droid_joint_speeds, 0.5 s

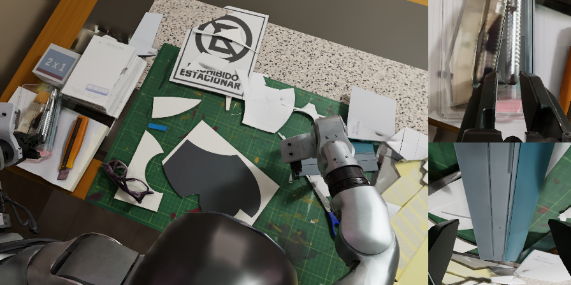R joints -92 -21 90 52 -7 7 70, 370 -104 36, 13 -22 -97, 86 52 0, 81. L joints 24 56 54 15 -34 53 -38, 103 482 53, 51 21 -84, 40 -92 1, 19. Camera 98 30 718, 26 14 -96, 47 -88 0

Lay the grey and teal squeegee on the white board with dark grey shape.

[0.08, 0.16, 0.03, 0.32, -0.01, -0.17, -0.10, 0.00, 0.00, 0.00, 0.00, 0.00, 0.00, 0.00, 0.00, 0.77]
